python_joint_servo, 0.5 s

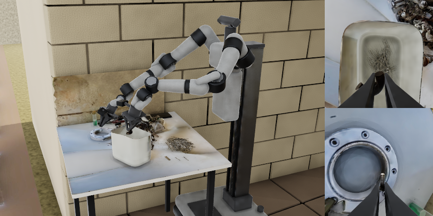R joints -49 5 -41 -30 1 30 -19, 648 -222 58, 53 -6 -84, 61 -66 44, 7. L joints -48 30 -41 -82 4 52 -56, 579 120 164, 19 -33 -92, -89 -46 -2, 14. Camera 986 1619 832, -34 -88 -34, -93 36 0
right.servo_j([-0.858, 0.086, -0.708, -0.522, 0.009, 0.524, -0.328])
right.gripper.move(0.007)
left.servo_j([-0.839, 0.519, -0.722, -1.432, 0.073, 0.903, -0.983])
left.gripper.move(0.014)

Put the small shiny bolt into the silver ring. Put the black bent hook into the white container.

right.servo_j([-0.809, 0.063, -0.581, -0.530, -0.145, 0.516, -0.361])
right.gripper.move(0.000)
left.servo_j([-0.740, 0.436, -0.711, -1.292, -0.008, 0.765, -0.929])
left.gripper.move(0.000)
